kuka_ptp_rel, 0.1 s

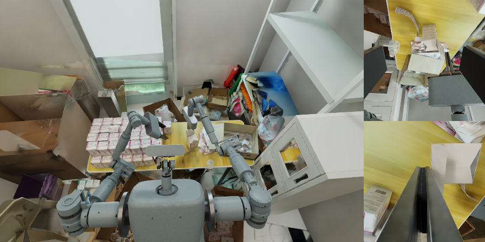R joints 14 94 68 -51 17 107 88, 634 -151 183, 0 -1 -100, -92 -38 1, 0. L joints -14 104 -61 -88 -45 113 -161, 507 29 342, 10 -52 -85, 98 18 1, 82. Camera -117 -45 1415, 55 -3 -83, -5 -100 1

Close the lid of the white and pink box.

R: PTP_REL {A1 0.01, A2 0.11, A3 0.00, A4 0.51, A5 -0.08, A6 -0.37, A7 -0.08}
